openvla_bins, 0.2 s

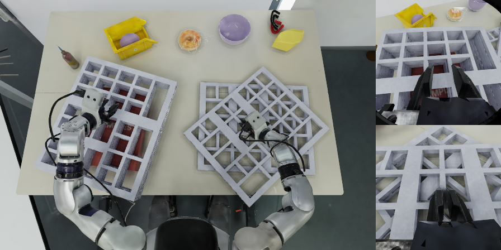R 205 -6 878, -51 -37 78, 76 -63 19, 8. L -251 -70 763, 34 -51 79, 91 40 -14, 34. Camera 880, -1 -26 -97

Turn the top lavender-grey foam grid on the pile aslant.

128 129 133 130 126 127 0 149 121 130 128 130 133 109
